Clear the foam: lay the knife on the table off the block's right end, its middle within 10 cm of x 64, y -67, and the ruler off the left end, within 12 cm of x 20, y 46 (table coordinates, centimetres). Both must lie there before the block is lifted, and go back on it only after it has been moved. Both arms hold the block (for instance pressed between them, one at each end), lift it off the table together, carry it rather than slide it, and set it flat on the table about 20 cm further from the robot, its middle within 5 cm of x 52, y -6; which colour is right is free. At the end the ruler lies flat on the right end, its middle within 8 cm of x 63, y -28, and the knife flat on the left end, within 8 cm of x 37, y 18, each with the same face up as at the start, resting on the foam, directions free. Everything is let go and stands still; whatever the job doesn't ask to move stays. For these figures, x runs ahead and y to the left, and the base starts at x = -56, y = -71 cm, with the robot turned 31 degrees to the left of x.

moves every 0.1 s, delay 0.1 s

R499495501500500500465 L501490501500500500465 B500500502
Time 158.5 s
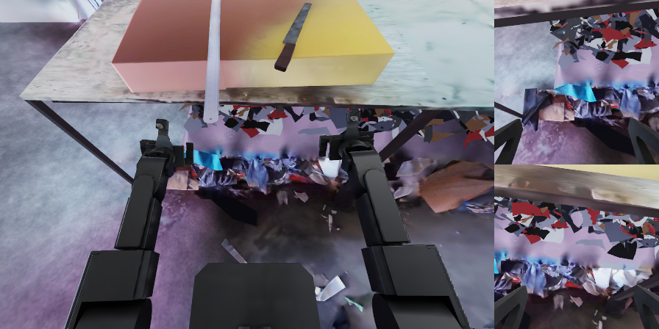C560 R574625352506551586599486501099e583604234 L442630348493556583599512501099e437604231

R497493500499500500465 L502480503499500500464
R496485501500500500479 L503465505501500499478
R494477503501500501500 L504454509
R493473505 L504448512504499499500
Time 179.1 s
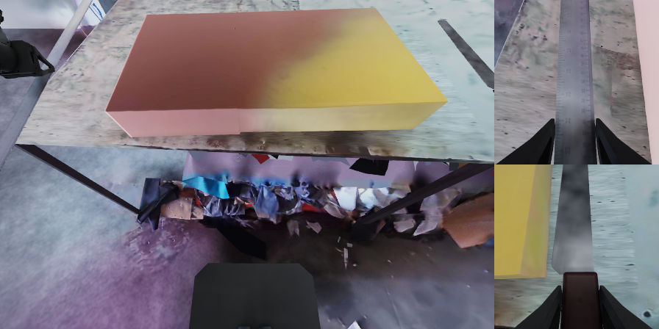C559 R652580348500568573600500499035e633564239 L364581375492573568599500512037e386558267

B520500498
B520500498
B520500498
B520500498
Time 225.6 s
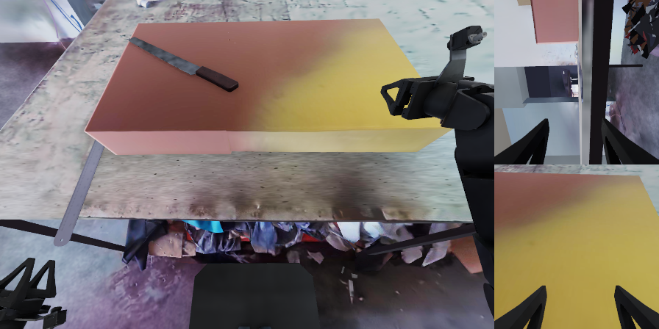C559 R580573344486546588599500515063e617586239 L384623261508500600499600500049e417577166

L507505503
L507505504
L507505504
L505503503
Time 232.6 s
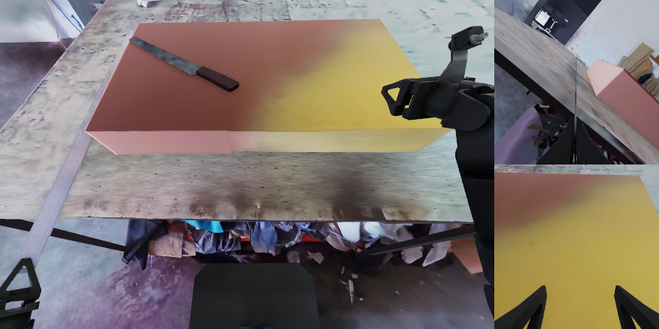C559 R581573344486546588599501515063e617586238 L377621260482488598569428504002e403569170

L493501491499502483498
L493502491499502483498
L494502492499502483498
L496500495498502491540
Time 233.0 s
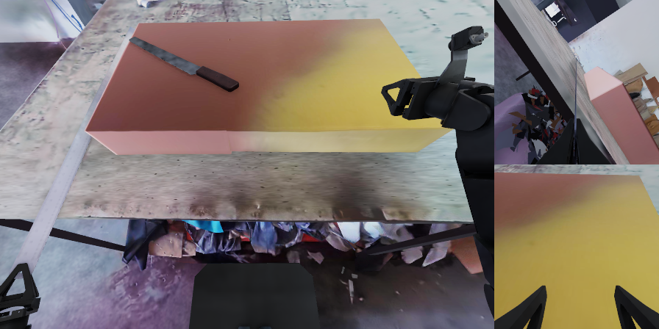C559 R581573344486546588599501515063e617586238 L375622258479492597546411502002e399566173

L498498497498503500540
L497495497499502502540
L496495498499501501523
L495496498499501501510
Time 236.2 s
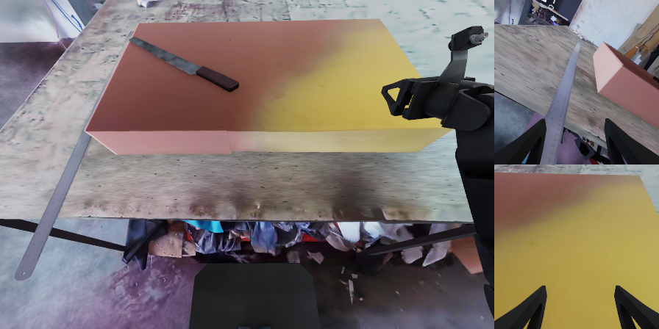C559 R581573344486546588599501515063e617586238 L375602265492508599585449511054e399552162

L499488538497502505500
L501482547498504506500
L504483537500504504500
L504486534499503503500
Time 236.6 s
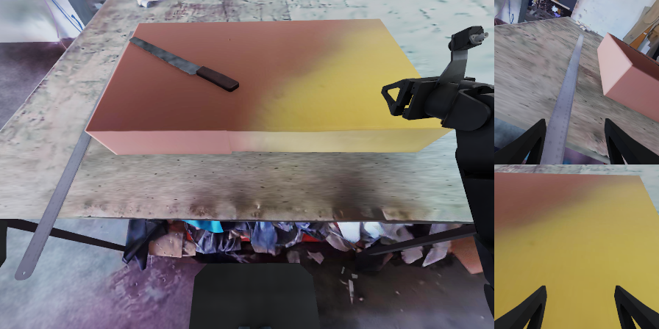C559 R581573344486546588599501515063e617586238 L373599278494515599589456512054e393551168

L501493536496502504500
L505488545497504505500
L507488535499504503500
L507492533498504503509
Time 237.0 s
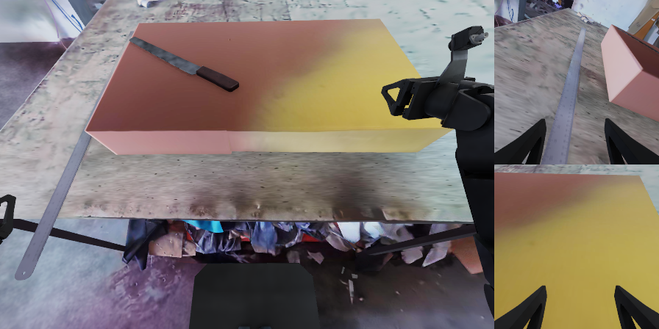C559 R581573344486546588599501515063e617586238 L372597290495522597592462513054e387552176

L504500535495503503509
L504494544496505505505
L502493533498503504500
L501498530497502503500e492507525
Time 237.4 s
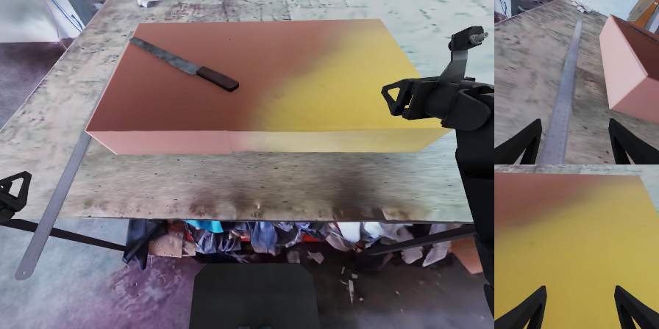C559 R581573344486546588599501515063e617586238 L373596303498529596594468512063e381552187

L499506533494501503500
L498501542496502505500
L498496532498502505500
L497501529497501504500
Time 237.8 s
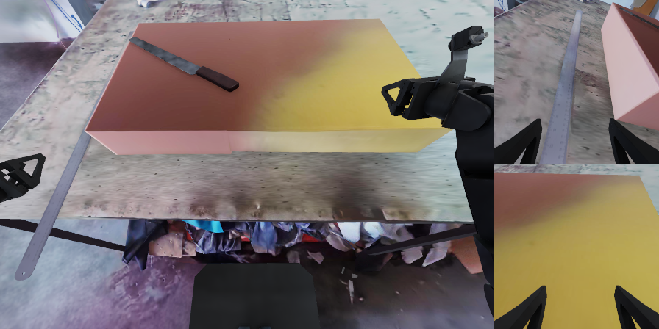C559 R581573344486546588599501515063e617586238 L373597315499535593596473512063e377553198

L497510532494502504500
L496506541495502505500
L494499531498500504500e498507528
L496503529497501503500
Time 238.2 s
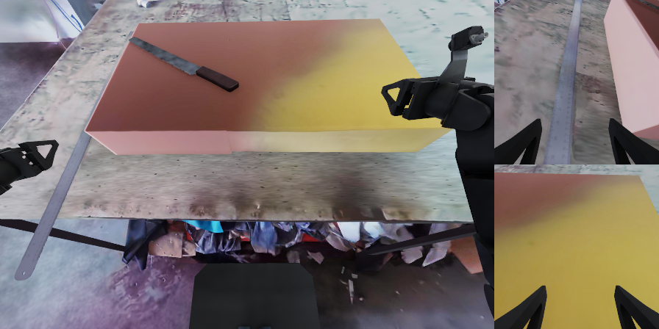C559 R581573344486546588599501515063e617586238 L372600327499542591597478511063e375555210

L497510532495501504500
L496507541495501504500
L498503530497500502500
L497506529497500502500
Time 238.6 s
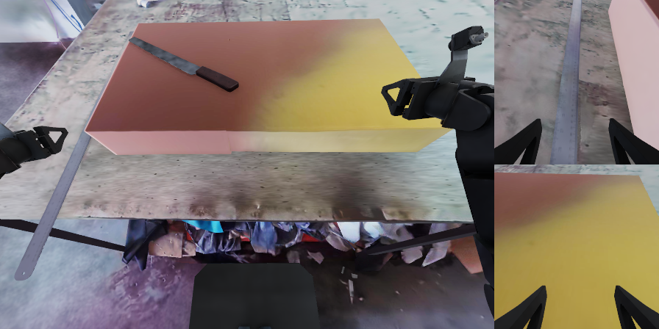C559 R581573344486546588599501515063e617586238 L370601338498549587598485510063e375557222

L500512533495502503500
L500510542496501503500
L501507530
L502510529496500501500
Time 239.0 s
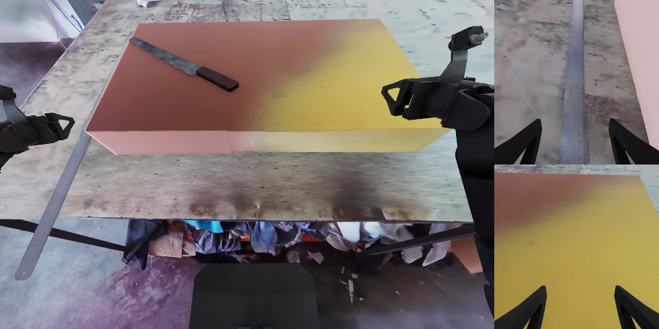C559 R581573344486546588599501515063e617586238 L368604349497554584599491509063e377559235

L502513534494501503500
L504508543496501502500
L504506532497501501500
L502508525497500501500
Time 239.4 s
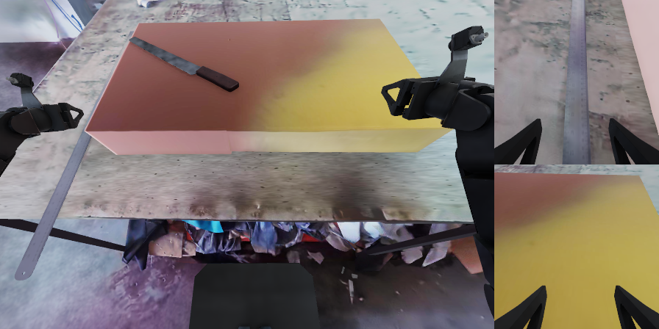C559 R581573344486546588599501515063e617586238 L368608360497560580600496508063e380560247

L502509523496501502500
L506506525497501500500
L507503523498500500500
L505504518498500501500
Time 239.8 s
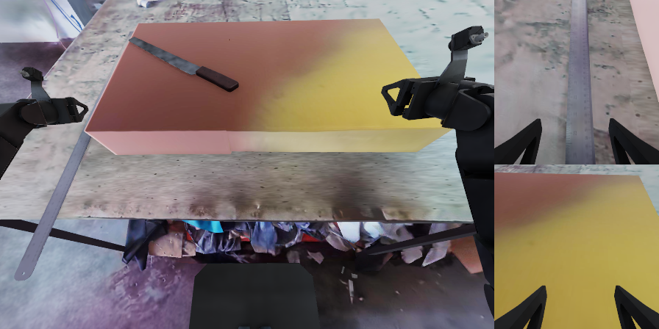C559 R581573344486546588599501515063e617586238 L366611366495564577600498507063e383560255

L507503516
L507502515499501500500
L508501515
L508500516499501501500
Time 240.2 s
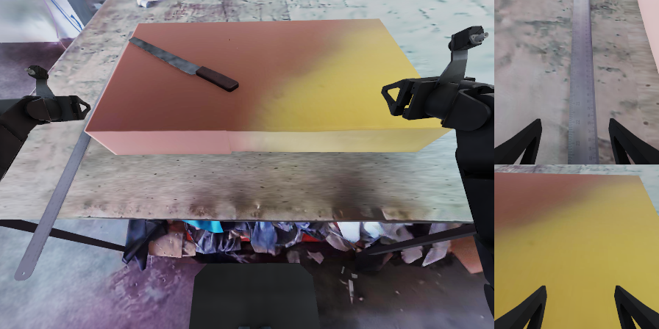C559 R581573344486546588599501515063e617586238 L365612369495566575600499507063e385559260

L509500516
L510499514
L509499510
L508499508
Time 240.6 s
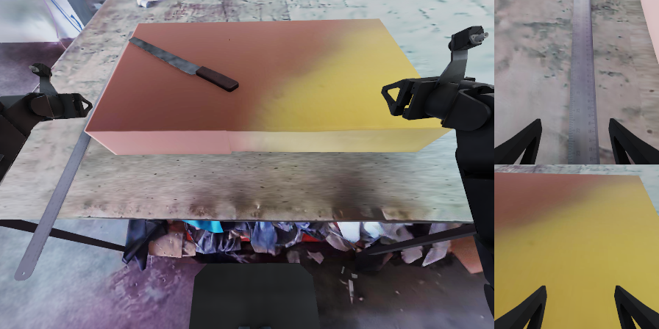C559 R581573344486546588599501515063e617586238 L365613371494567574600500507063e386558263

L509498508
L509497509
L510497509
L508497507
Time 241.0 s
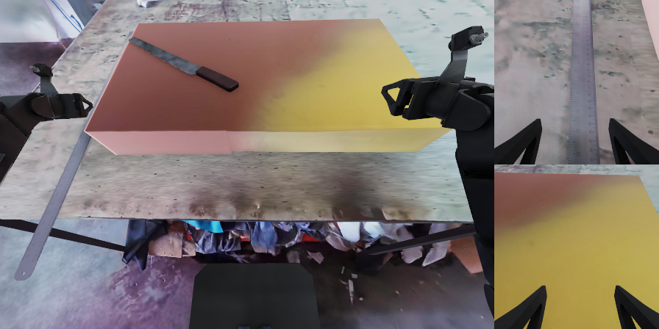C559 R581573344486546588599501515063e617586238 L366613372495566575600500507063e386558264

L504499503
hold
hold
hold
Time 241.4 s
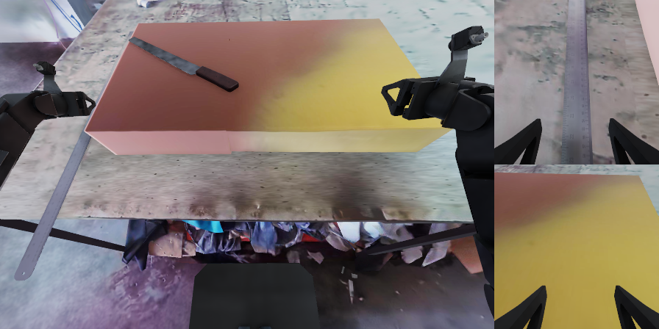C559 R581573344486546588599501515063e617586238 L367613373495566575600500506063e387558265

hold
hold
L500509502497501500505
L500517503495501500505
L499514502497499499500
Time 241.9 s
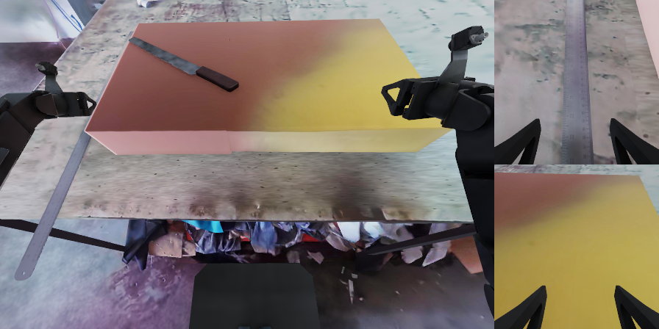C559 R581573344486546588599501515063e617586238 L368615374496568573600501505067e388558267

L498514499
L496514498498499500500
L496515498497498500500
L500511500
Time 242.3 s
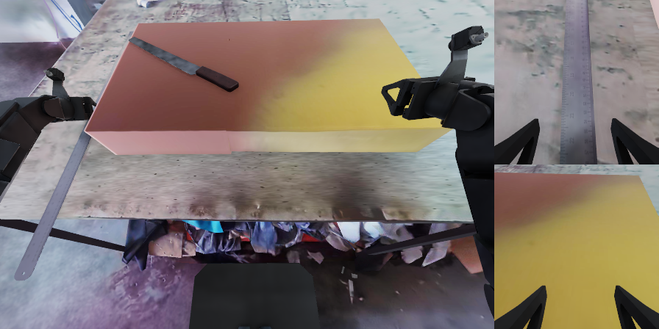C559 R581573344486546588599501515063e617586238 L367620374495570571600501506067e390558271

L500507500
L499506499
L498506500
L499505500
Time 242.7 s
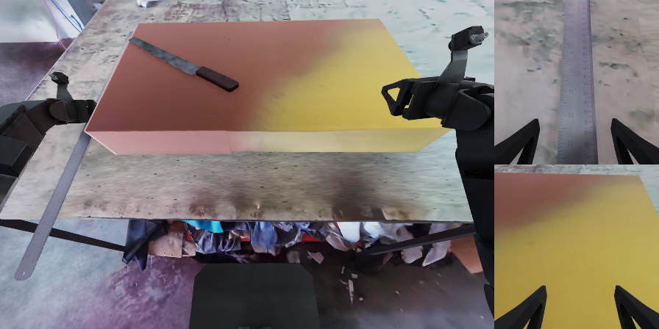C559 R581573344486546588599501515063e617586238 L367623374495570571600501506067e392557273

L500506499
L500506499
L499505499
L500505499499500500487
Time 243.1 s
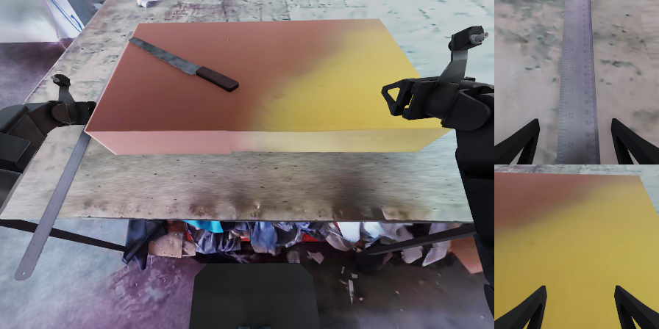C559 R581573344486546588599501515063e617586238 L367624375495570572600500506067e393557275

L501505498499500500487
L500505497499500500493
L500504496
L499504496
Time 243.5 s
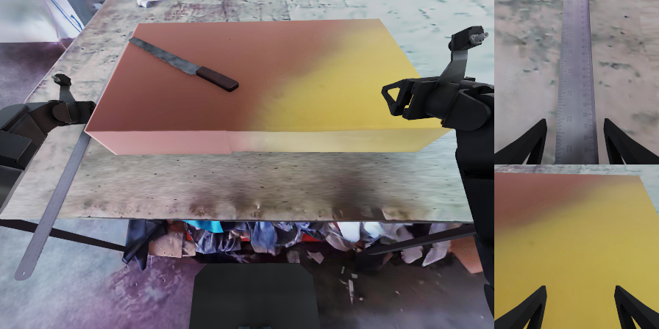C559 R581573344486546588599501515063e617586238 L367624375496570572600500506053e393557276

L500503497
L499502498499500500471
L499502498500500500471
L499502498500500500483
L499502498499500500487
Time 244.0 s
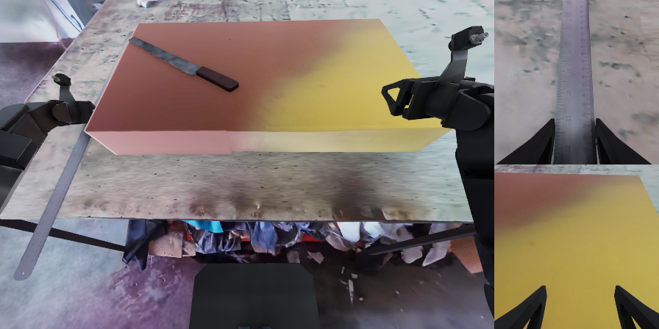C559 R581573344486546588599501515063e617586238 L367624375496570572600500506037e393557276

L499502498499500500487
L499502498500500500487
L499502499
L499502498
L499502498
L500501499
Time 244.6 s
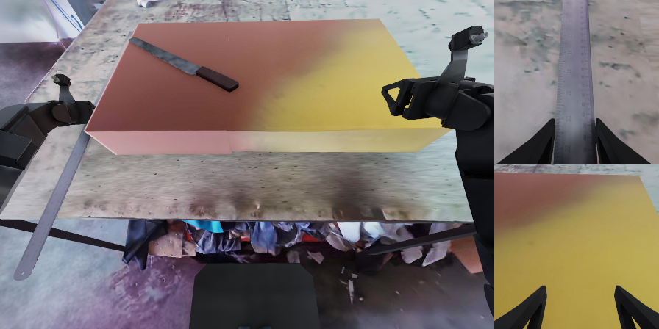C559 R581573344486546588599501515063e617586238 L367624375496569572600500506037e393557275

L499502498
L500502498
L500502498
L500502498
L500492498
L500483499
L502474501
L497464505
L495445515505499499490
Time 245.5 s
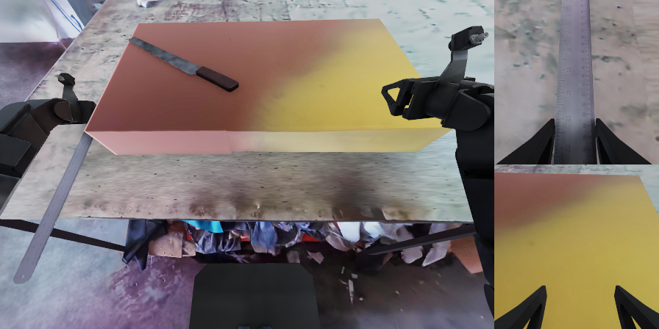C559 R581573344486546588599501515063e617586238 L370624373496575566600501504037e391557273

L495430524506499499490
L496418532508500499490
L496430529510499499490
L495428528511499499490
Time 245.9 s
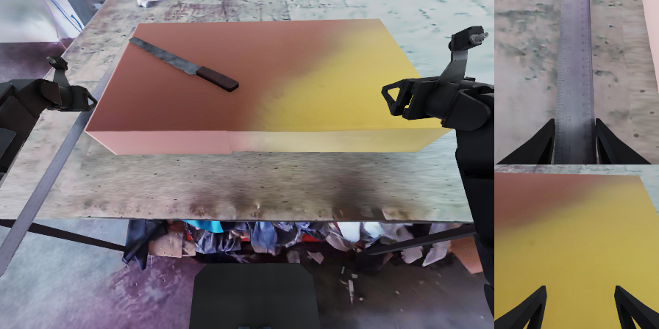C559 R581573344486546588599501515063e617586238 L371609378496576565600501504037e390553274

L495430523507499499490
L494418528507498499490
L494429525510499499490
L496432524509500499490
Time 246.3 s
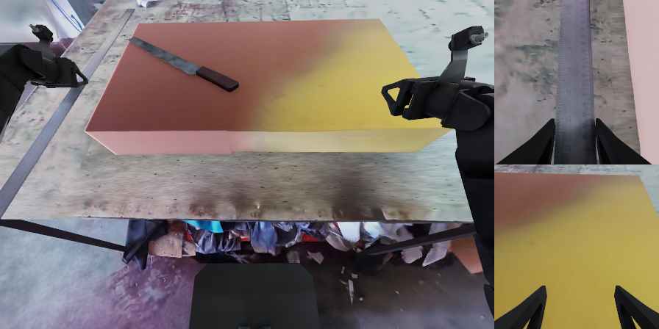C559 R581573344486546588599501515063e617586238 L371592385496575566600501505037e390547277

L496437519505499499490
L495443519507498499490
L498458515508499499490
L499478506505500499490
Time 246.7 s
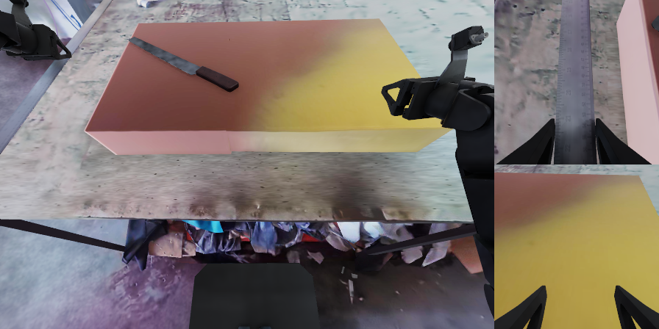C559 R581573344486546588599501515063e617586238 L369580388495574567600501506037e390542280

L499483504504500499490
L498483505504500500490
L499483505504500500490
L500484505504500499490
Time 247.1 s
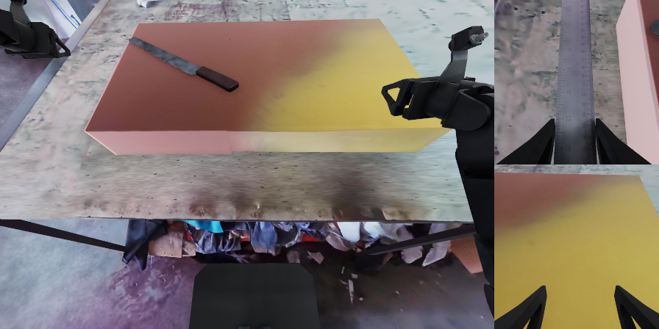C559 R581573344486546588599501515063e617586238 L369580388495574567600501506037e389541280

L500484505503500499490
L501486505503500500490
L500489503
L501496501
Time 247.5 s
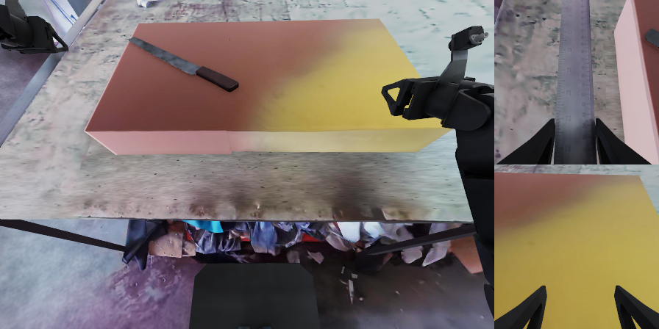C559 R581573344486546588599501515063e617586238 L369576389496572569600501506037e390541280

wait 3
B499495498
B498490495
B498486492
B497482491
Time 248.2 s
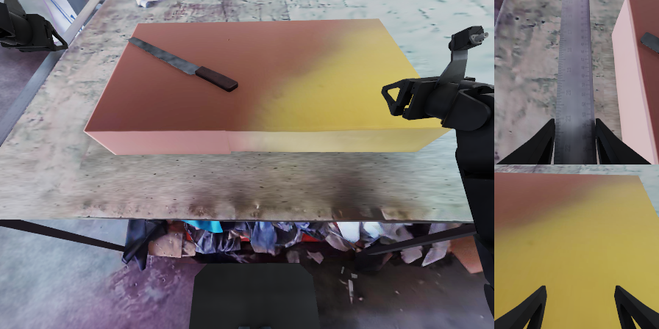C559 R582573343487546588599501515063e618586238 L371576390496572569600500505037e391541281

B497481490
B496481490
B496481491
B496481491
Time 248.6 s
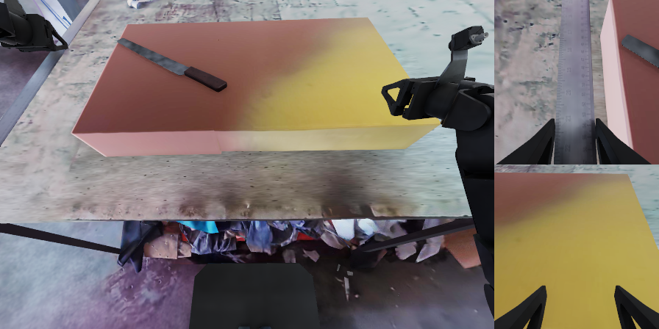C560 R583569341488546588599501513063e616582235 L373572392497572569600500503037e390536282

B496481491
B496481491
B496481490
B496481490
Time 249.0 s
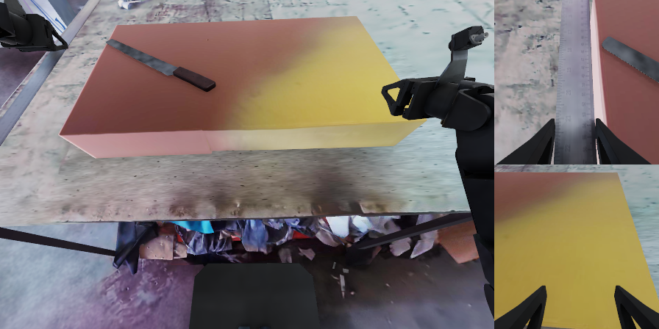C559 R584578337488546588599501513063e618590232 L374580387497572569600500504037e392545278

B497481491
B497481491
B497481491
B496481491
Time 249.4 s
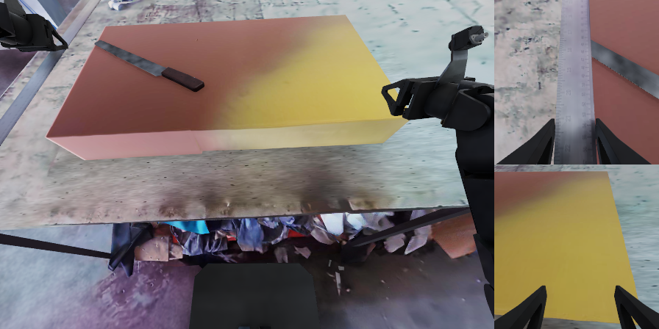C560 R582575341488546588599501513063e617588235 L372578390497572569600500504037e390542281

B496481490
B496481490
B497485493
B498490496
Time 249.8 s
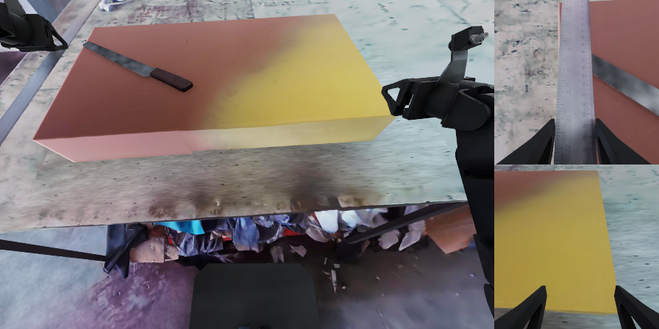C559 R586569339489546588599501512063e618582233 L376572390498572569600500503037e392536281

B499494499
hold
hold
hold
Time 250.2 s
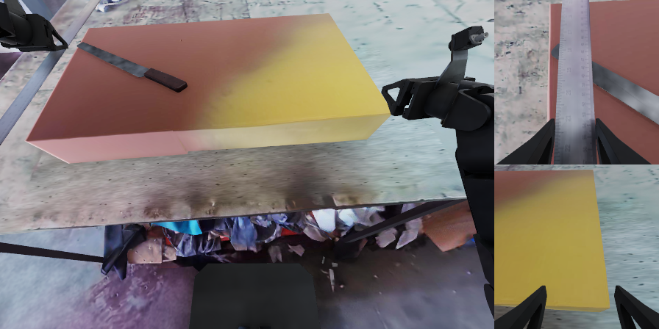C560 R582574335489546588599501512063e615587229 L372577388498572569600500502037e389542278

hold
L509500503500502500490
L518499506
L528497510500504500490
L541496515501507500490
L547498517500508499490
L546498516500508500490
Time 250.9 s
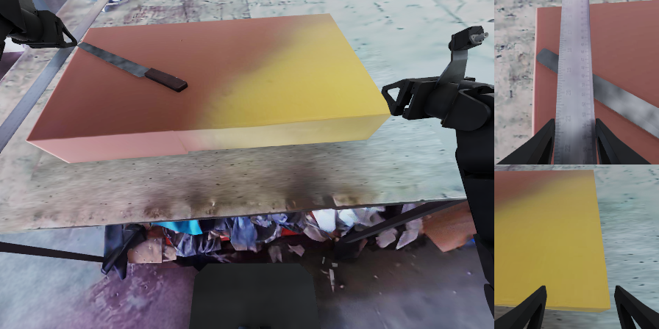C560 R582574335489546588599501512063e615587229 L383576391502572569600500497037e391543280

L541497515500506500490
L540494516501506501490
L529493512501505501490
L531491512501505501490
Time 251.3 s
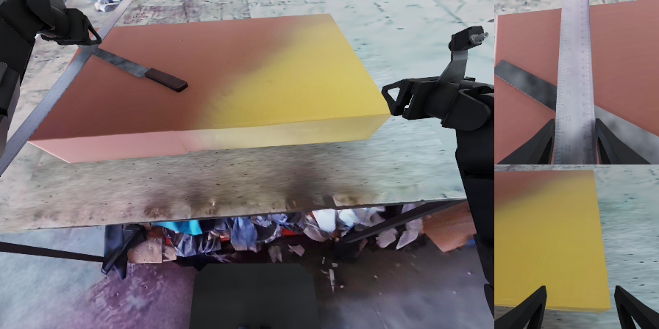C560 R582574335489546588599501512063e615587229 L396578395507573568600498491037e396545284

L534488514501506502490
L543488516501507502490
L535489514501506501490
L534490512501506501490
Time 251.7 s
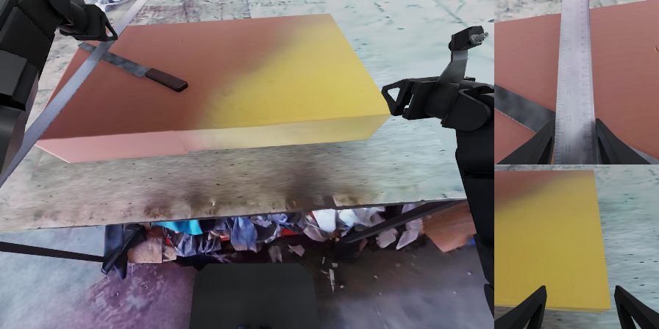C560 R582574335489546588599501512063e615587229 L408576399511572568599498485037e401545288

L533491511500505502490
L540491512500506502490
L534491511501505501490
L534491509501505502490
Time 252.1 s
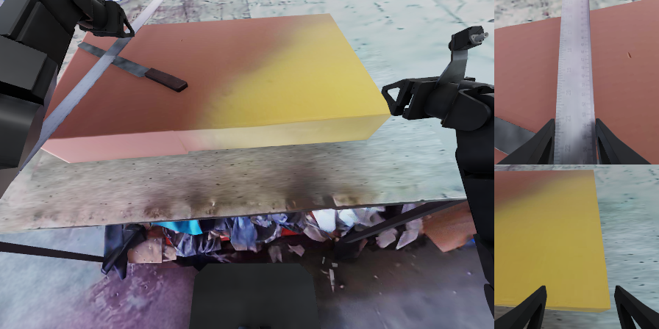C560 R582574335489546588599501512063e615587229 L419576402516573567598498480037e405545291

L533491509501505502490
L542489510501507502490
L536489509501506501490
L535489508501506502490
